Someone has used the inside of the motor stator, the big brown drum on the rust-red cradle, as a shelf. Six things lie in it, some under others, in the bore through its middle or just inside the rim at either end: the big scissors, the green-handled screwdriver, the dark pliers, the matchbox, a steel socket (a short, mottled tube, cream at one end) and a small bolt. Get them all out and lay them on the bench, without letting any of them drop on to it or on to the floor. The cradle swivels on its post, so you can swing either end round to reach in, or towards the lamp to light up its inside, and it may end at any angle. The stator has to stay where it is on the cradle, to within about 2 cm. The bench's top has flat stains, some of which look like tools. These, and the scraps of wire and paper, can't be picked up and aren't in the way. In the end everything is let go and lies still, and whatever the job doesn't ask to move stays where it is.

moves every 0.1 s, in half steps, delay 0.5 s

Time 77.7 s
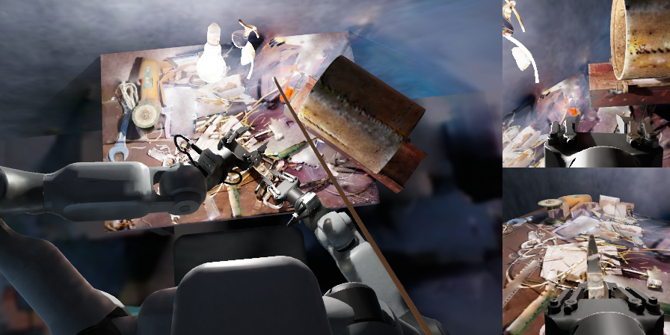C576 R510819330443553563574499568026e601758205 L509751335553558561576500434059e385678283

R498528504
R500516502e471510489
R500510498e475508489
R502508496
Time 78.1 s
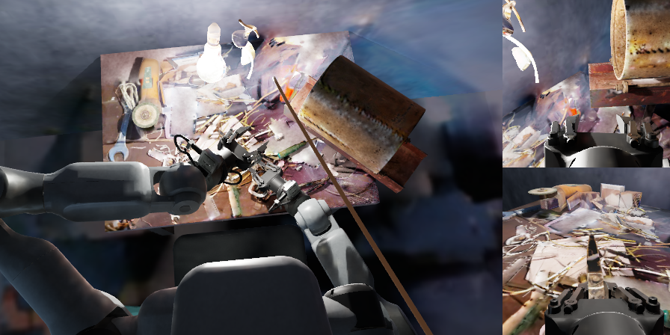C576 R501831338442552563573500568026e586770210 L509751335553558561576500434059e385678283

R501508494
R501508494
R501508494
R501508494
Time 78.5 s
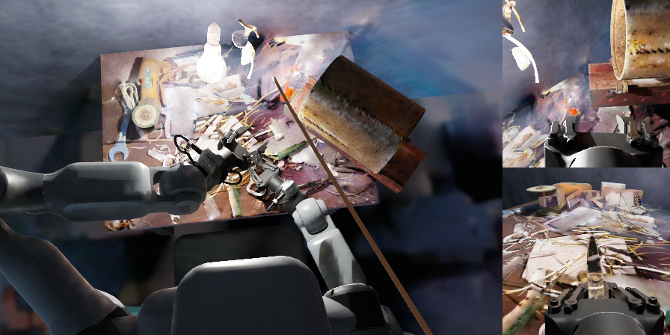C576 R501833340442551563574500568026e581772209 L509751335553558561576500434059e385678283

R501508494
R500508496
R500506496
R500506498
R500506498
R500506498
R502506498
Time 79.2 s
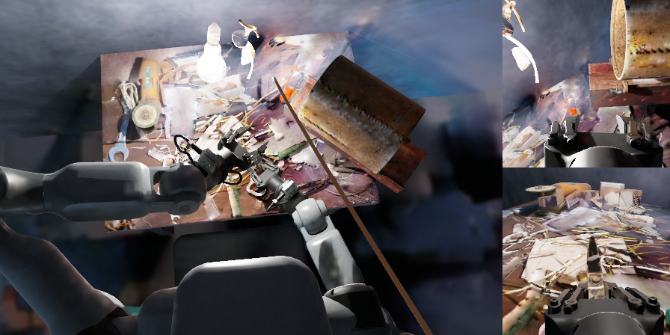C576 R501833339442551564574499568026e580772208 L509751335553558561576500434059e385678283

R502506498
R500504498
R500504498
R502504498
R502504498
R500504498498500500515
R500504498498500500515
R500504498500500500513
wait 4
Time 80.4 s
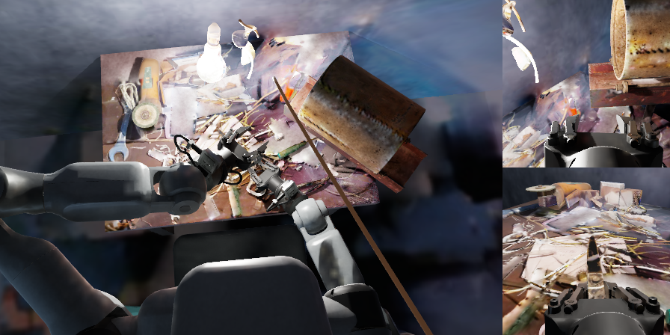C576 R501834339442552563574500568035e580772208 L509751335553558561576500434059e385678283

R511472489
R520446478
R538426462e501478437
R549420448e502470423
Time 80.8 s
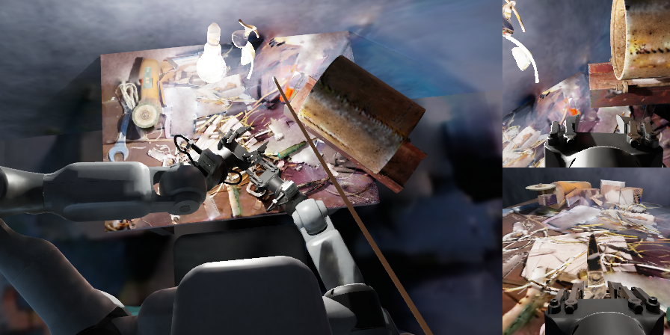C576 R501834339442552563574500568039e580772206 L509751335553558561576500434059e385678283

R567416436
R572412426
R580414421
R584418420
R592422425498498498500
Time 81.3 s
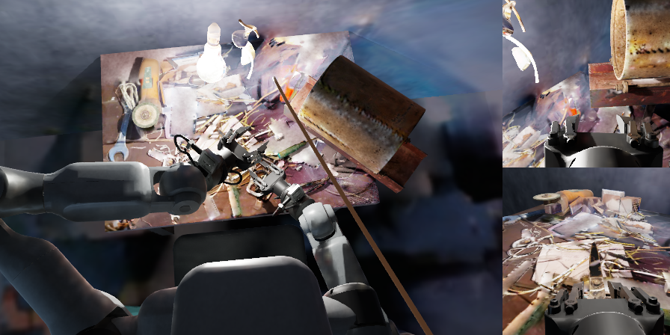C576 R507821332442551563573499568039e583767198 L509751335553558561576500434059e385678283

R597426431496498496500
R604428436497498494500e519406432
R604428436497496494500e505408435
R608430438
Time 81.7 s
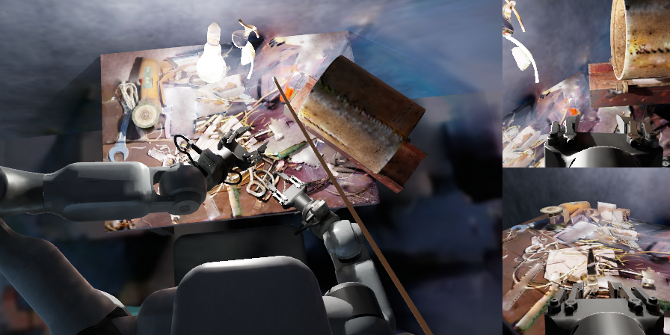C576 R522804318442551564574499567039e589753181 L509751335553558561576500434059e385678283

R608430442498500496500
R608432440498500496500
R608430442497498494500
R612432441497500494500
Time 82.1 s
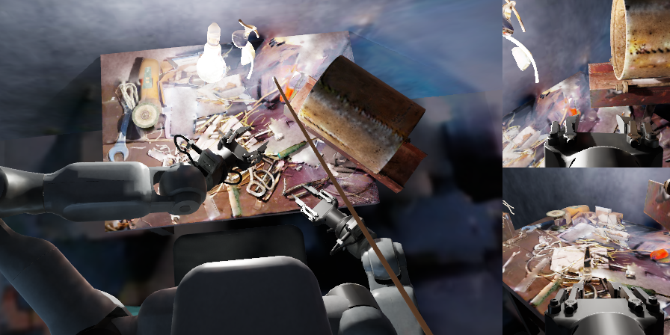C576 R541789304441554561572499570039e593735168 L509751335553558561576500434059e385678283

R613430445
R609432464498500496500
R605434482e537448508
R595436520500498496511e570450533
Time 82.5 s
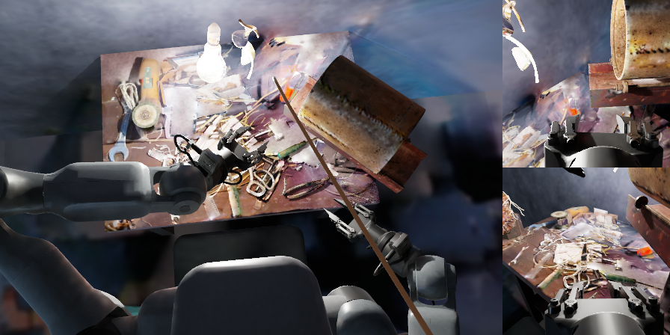C576 R561775292441555558570499572039e591721158 L509751335553558561576500434059e385678283

R587442545498498496511
R577442578498496498518
R573442599500496500512
R549454613500492500514e606464607
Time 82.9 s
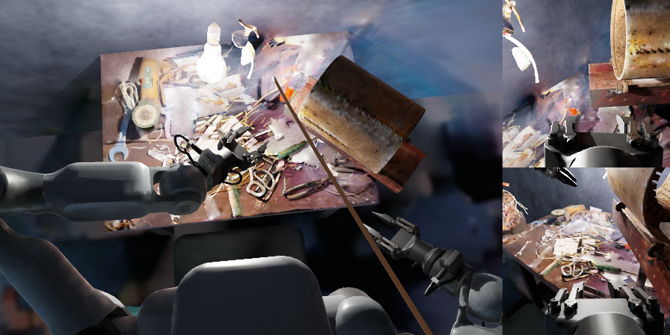C576 R582762284442557558569498572039e594711157 L509751335553558561576500434059e385678283

R527464620500492498508e597462612
R495484599498490498505
R474494579498490500500
R475498543498494500500
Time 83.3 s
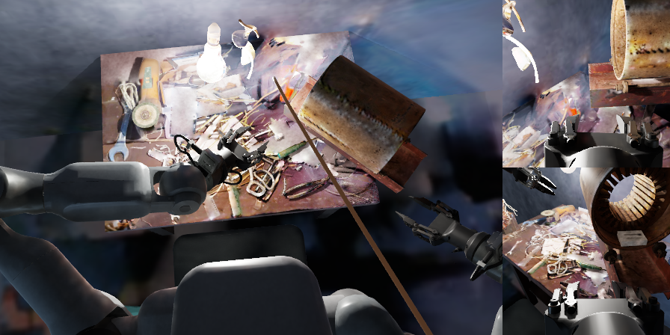C576 R601750299443560556569498572059e612704171 L509751335553558561576500434059e385678283

R484498516
R492496503
R494496503
R494496501
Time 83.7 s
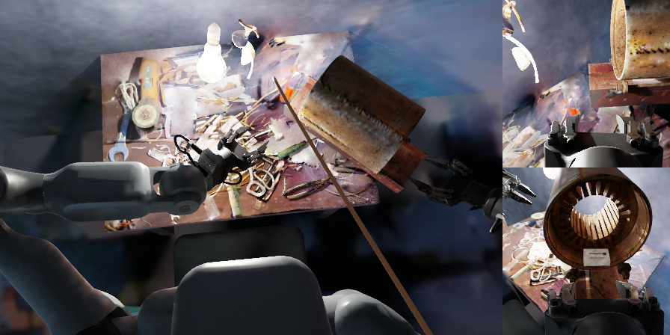C576 R603748316442561553566498575065e624701184 L509751335553558561576500434059e385678283

R494496501
R494496501
R496496500
R496496502
hold
R496498500
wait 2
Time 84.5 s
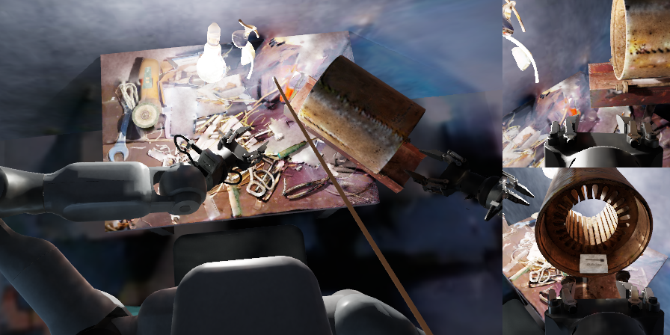C576 R601748318441562552565498576065e626701188 L509751335554558561576500434059e385678283

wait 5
R482506516498500496500
R463512532493502491500
R442520543491500487500
R439526545490498485500
R451530533495496489500
R468528522499496494500
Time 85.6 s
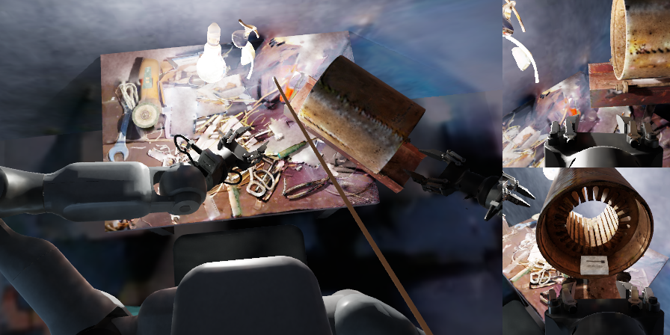C576 R601748319442562553566498575065e627700190 L509751335554558561576500434059e385678283

R483532514e508482519
R485530514e508478519
R487520506
R492506501
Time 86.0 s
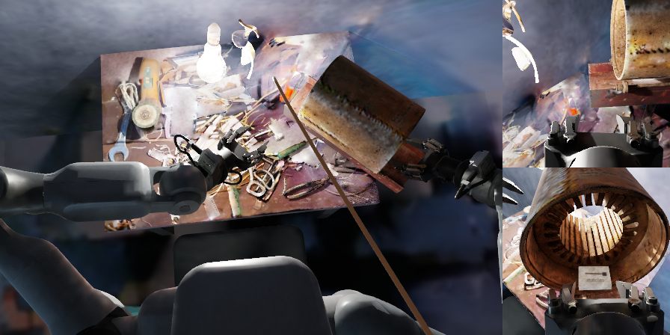C576 R590752327447569550567498575065e630699197 L509751335554558561576500434059e385678283

hold
hold
hold
R500502500500500500483
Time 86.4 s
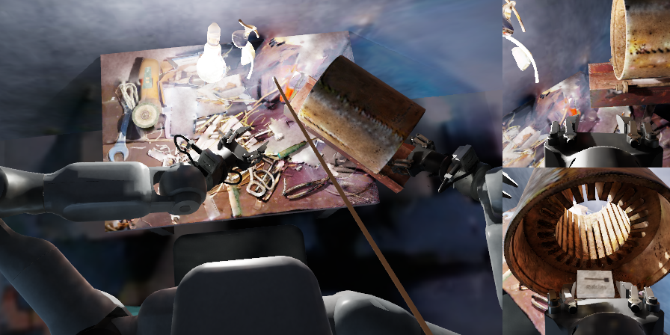C576 R588757330448570549567497574065e631697200 L509751335554558561576500434059e385678283

R500502500500500500483
R498500500500500500487
R498500498500500500495
R500500498500500500495
R502502500500500500495
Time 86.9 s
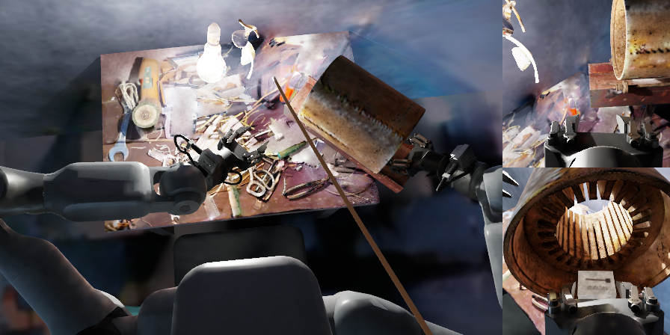C576 R587757330448570549567497575061e632696201 L509751335554558561576500434059e385678283

R504490498500500500505
R506476495
R513468493
R521466490
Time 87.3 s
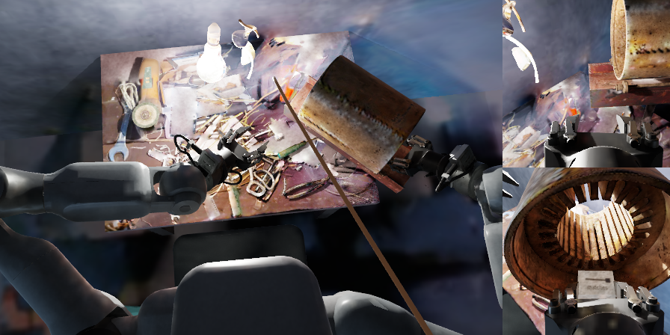C576 R587757330448570549566497575054e632696201 L509751335554558561576500434059e385678283

R517478492e497486492
R514492498e500486498
R506500499
R504500502
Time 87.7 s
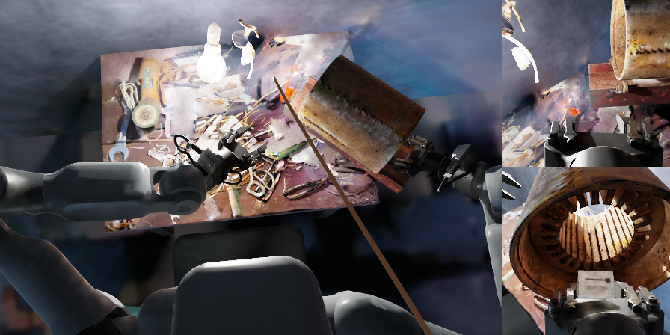C576 R587754328447570548566498575054e631696200 L509751335554558561576500434059e385678283

R504498502
R504498502
hold
hold
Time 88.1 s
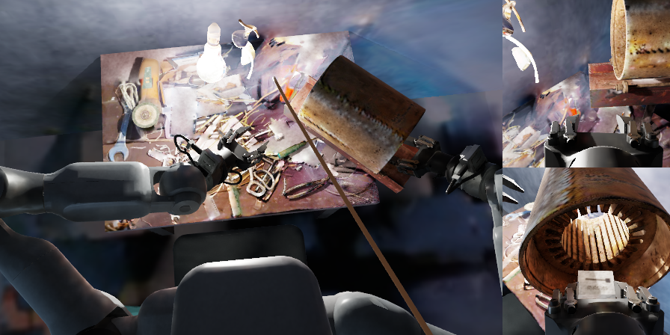C576 R589751327448570549566497575054e631695198 L509751335554558561576500434059e385678283

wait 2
R518496482
R536492462
R561496431498506498500
R575500409498510498500
R558516391500520498500
R538530383500530496500
R515546378500534498500
R509550382500536498500
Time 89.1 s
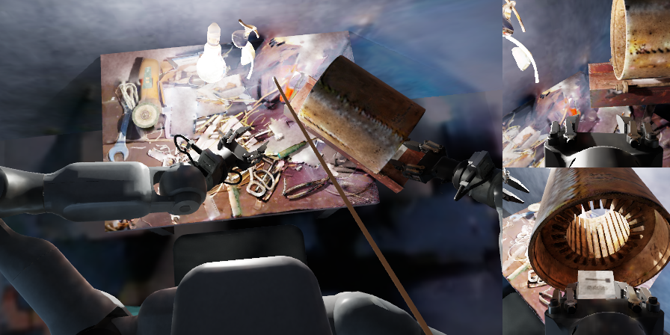C576 R595749318447569549567498575054e625694188 L509751335554558561576500434059e385678283

R498572412500532500500
R492588443500528502500
R479608478500522504500
R474620501500518504500
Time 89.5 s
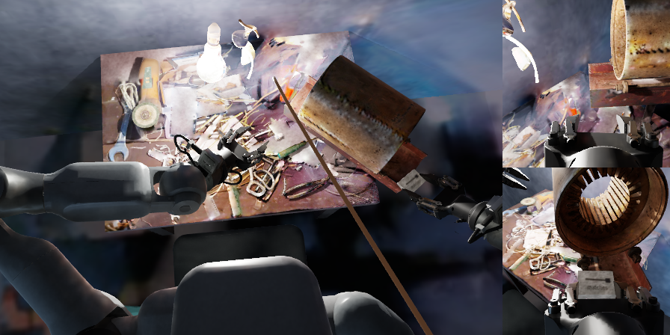C576 R601754300456569557577497563054e611694170 L509751335554558561576500434059e385678283

R465624514501516506500
R464626518501516506500
R464626522500514504500
R464624524502514504500
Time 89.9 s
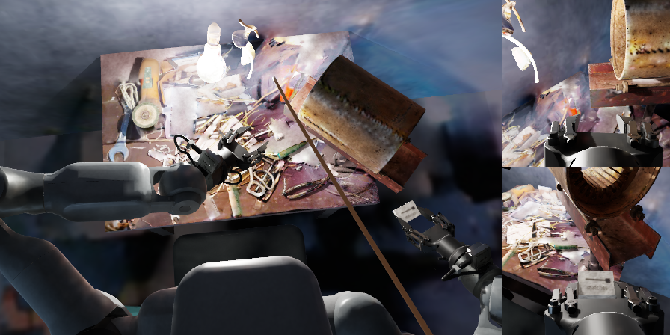C576 R602770288469569566589496546054e594698155 L509751335554558561576500434059e385678283

R464614540502510504500
R462608554500508504500
R462594577
R462584591e518610572
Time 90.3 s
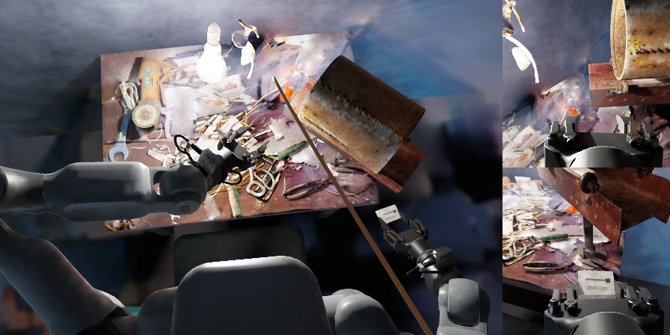C576 R597795291476568570594498534054e593710156 L509751335554558561576500434059e385678283

R466572594e514602577
R470566590
R480550557
R489536529
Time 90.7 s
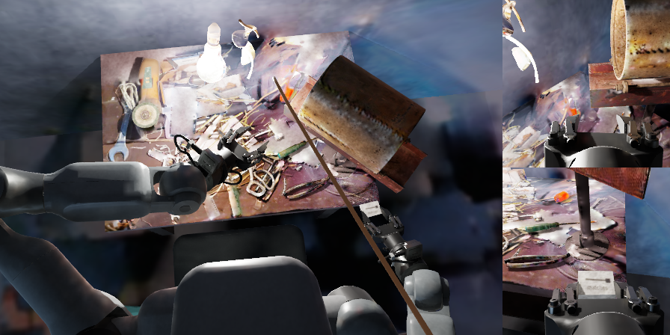C576 R591817301480567572596500527054e594727163 L509751335554558561576500434059e385678283

R499530510
R498528504
R500518500
R498508500
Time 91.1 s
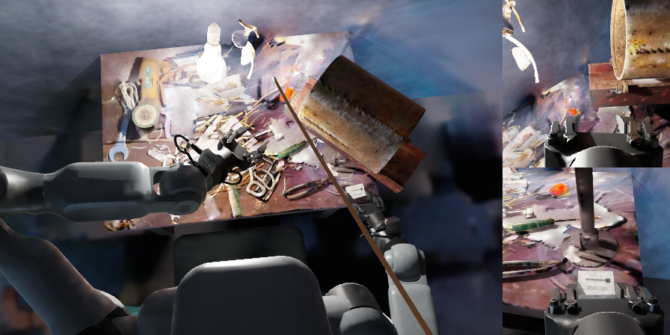C576 R585829316479566572596501528054e596742175 L509751335554558561576500434059e385678283

hold
hold
hold
hold
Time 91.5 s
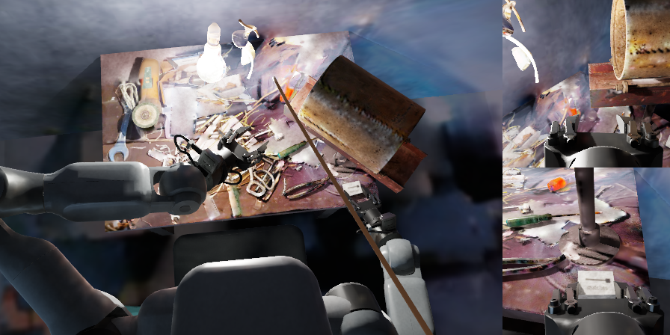C576 R585834317479566572596501528054e596746178 L509751335554558561576500434059e385678283

hold
hold
hold
R500500500500500500516
R500500500500500500516
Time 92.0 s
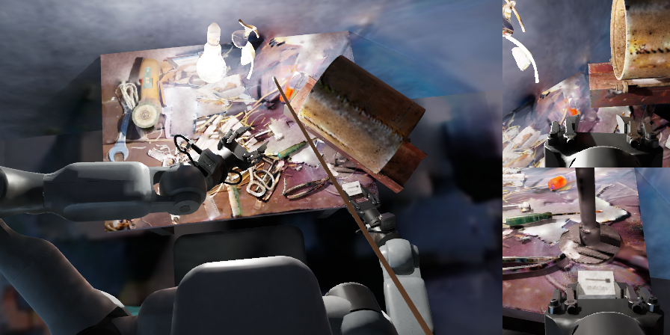C576 R585834317479566572596500528054e596746178 L509751335554558561576500434059e385678283

R500500500500500500512
hold
hold
hold
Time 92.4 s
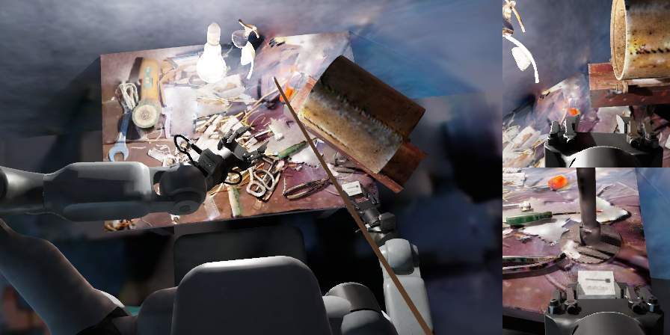C576 R585835317479566572596500528056e596746178 L509751335554558561576500434059e385678283

hold
R505474489
R508446479
R514426460
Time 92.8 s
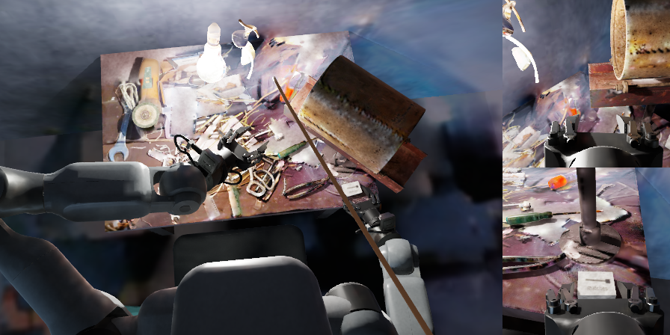C576 R585834317479567572596500529068e597744177 L509751335554558561576500434059e385678283

R514420448
R522416425
R527410413
R526426423
R520444440
R511470469
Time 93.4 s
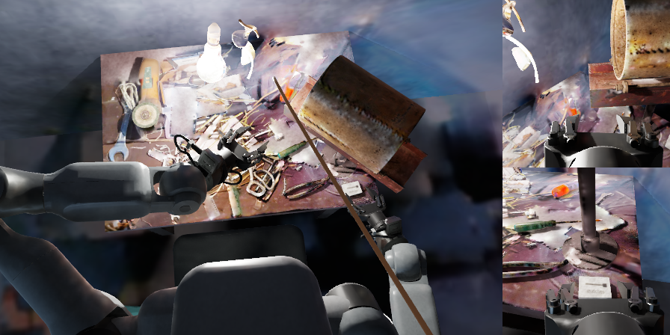C576 R587822311479566572596499529068e596736170 L509751335554558561576500434059e385678283

R505490487
hold
R498496500
R498496500
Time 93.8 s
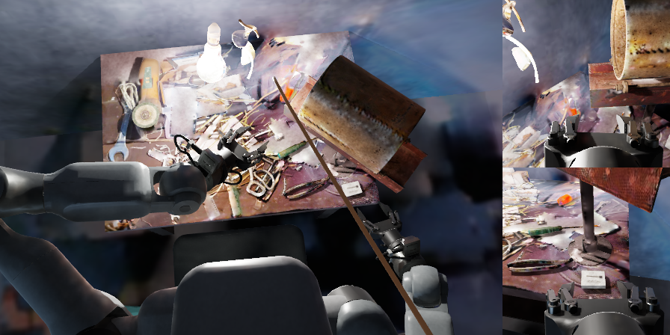C576 R591807297479567572596499529068e592723160 L509751335554558561576500434059e385678283

R498496500
hold
hold
hold
hold
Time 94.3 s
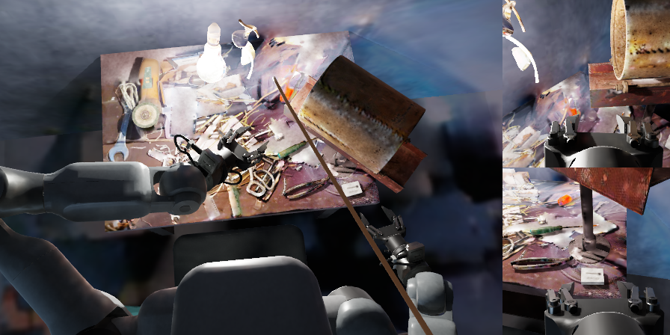C576 R592806296479567571596499529068e591720157 L509751335554558561576500434059e385678283

hold
hold
hold
hold
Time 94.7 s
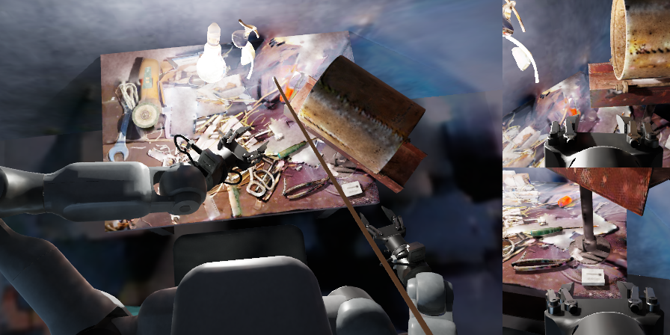C576 R592806296479567572596500529068e591720157 L509751335554558561576500434059e385678283

hold
hold
hold
hold
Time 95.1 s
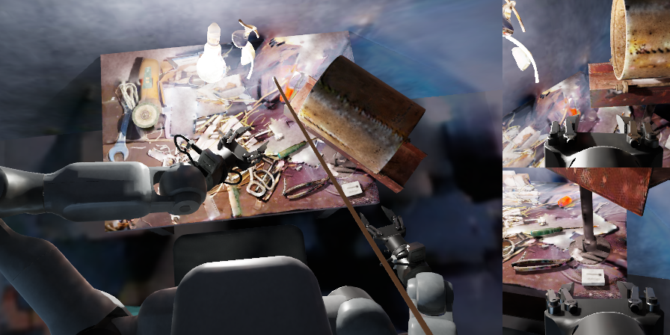C576 R592806296479567572596500529068e591720157 L509751335554558561576500434059e385678283

hold
hold
hold
hold
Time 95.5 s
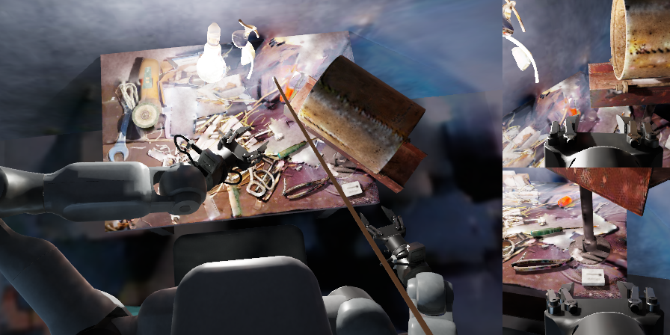C576 R592806296479567572596500529068e591720157 L509751335554558561576500434059e385678283

done
